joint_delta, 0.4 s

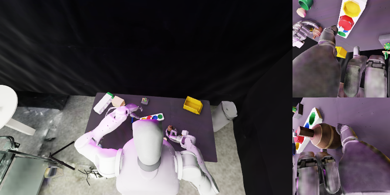R joints -18 -36 88 105 88 -54 -15, 344 -191 37, 94 24 -26, 24 -97 0, 44, tips -48 -70 200, -47 -128 201, -25 -78 97, -4 -80 91, 14 -85 82. L joints 45 -52 37 104 -108 22 -7, 434 96 134, -9 -38 -92, 97 -24 0, 61, tips -49 68 196, -50 141 196, -22 83 95, -3 85 90, 15 90 78. Camera -93 -1 1357, 50 3 -87, 4 -100 -1

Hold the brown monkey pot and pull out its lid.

R517446499550633512598486 L500500500500500500500503t500501500i500499500
